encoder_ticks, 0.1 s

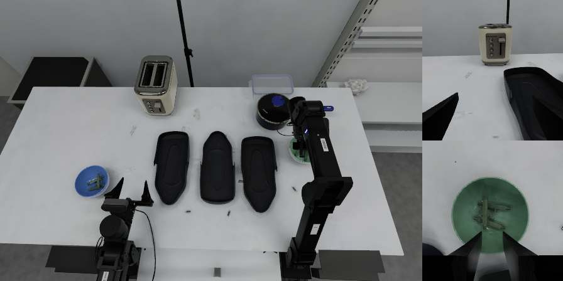R joints 2 119 119 -88 20 103, 408 -351 104, -1 -33 -94, -98 18 -5, 28. L joints -1 2 -1 -2 1 0, 244 290 115, 99 -5 -11, -5 -100 1, 88. Camera 22 -22 914, 44 3 -90, 1 -100 -3
2067,3403,3403,1046,2280,3216,28,2037,2066,2032,2025,2054,2044,88

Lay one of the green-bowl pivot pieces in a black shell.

1981,3444,3399,1096,2186,3123,28,2037,2066,2032,2025,2054,2044,88
